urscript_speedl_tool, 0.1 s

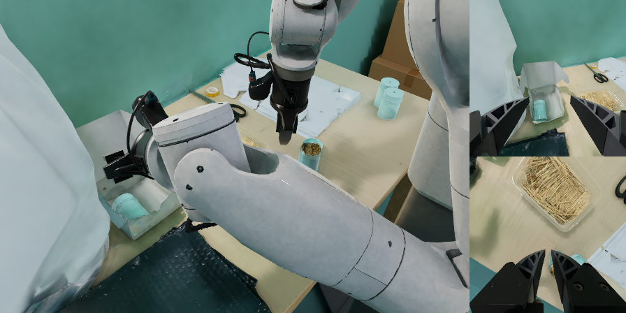R 110 503 599, -2 100 0, 10 0 99, 12. L -141 394 438, -44 57 69, 84 0 54, 80. Camera 616, 0 68 73, 100 0 0

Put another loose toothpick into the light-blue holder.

speedl(in_tool([0.000, -0.009, 0.023, 0.06, 0.06, -0.74]), a=5) # right
rq_move(217) # right
speedl(in_tool([0.000, 0.000, 0.000, 0.00, 0.00, 0.00]), a=5) # left
rq_move(0) # left
